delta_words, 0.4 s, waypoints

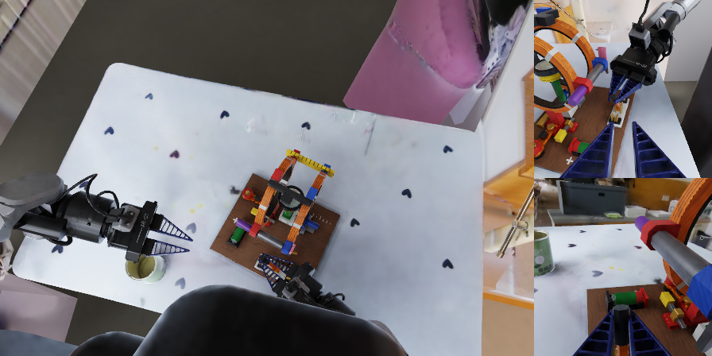R -8 819 121, -75 14 65, 64 -12 76, 15. L -164 710 134, 94 26 -22, -23 0 -97, 20. Camera 915, 0 93 37, 100 0 0

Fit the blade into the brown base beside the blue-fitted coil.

R right 32 up 10 near 16 tipnear 7 ccw 12 tipleft 2 close 8 L right 0 tipaway 0 open 1
